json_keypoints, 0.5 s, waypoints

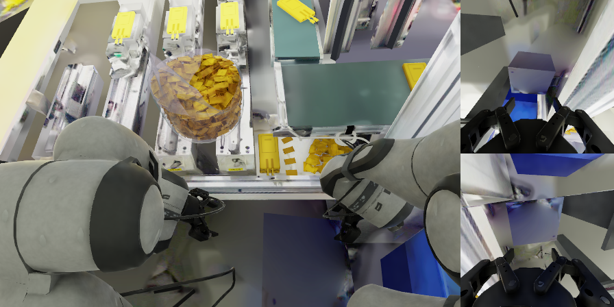R 307 -218 647, -9 27 -96, -98 14 13, 88. L 335 141 644, 0 -53 -85, 100 3 -2, 88. Camera 10 18 1558, 53 7 -85, -1 -100 -9
{"right": {"points": [318.6, -250.3, 761.8, 360.7, -225.9, 639.5, 254.3, -211.0, 653.9]}, "left": {"points": [335.6, 204.7, 745.7, 389.4, 142.1, 643.1, 281.1, 139.1, 645.4]}}

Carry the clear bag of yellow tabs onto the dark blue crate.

{"right": {"points": [368.7, -176.9, 892.7, 417.5, -148.8, 773.7, 310.6, -133.2, 782.9]}, "left": {"points": [391.4, 286.4, 869.9, 448.2, 216.1, 774.1, 340.1, 208.1, 777.2]}}
